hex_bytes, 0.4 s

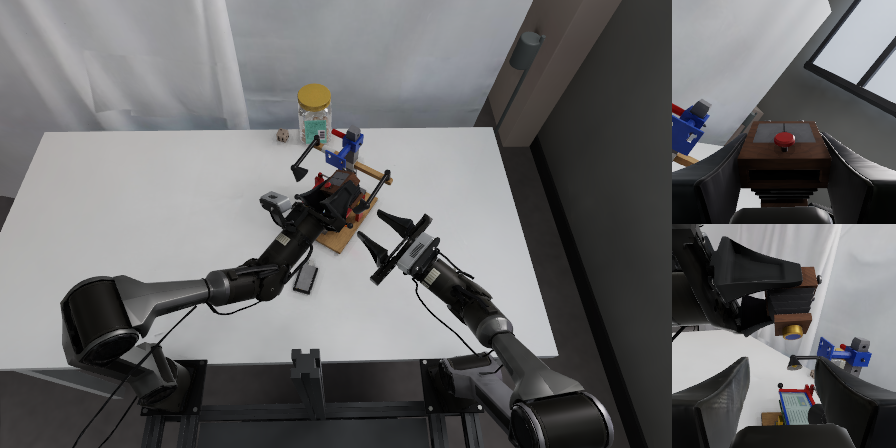R 77 674 385, -75 -6 66, 66 -15 74, 51. L 12 621 438, 62 -21 76, 52 -62 -59, 56. Camera 951, 1 87 50, 100 -1 0

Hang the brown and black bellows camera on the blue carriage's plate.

5987F07816AD6C88DB7BC7A267A86E8BC7C6A54DA1
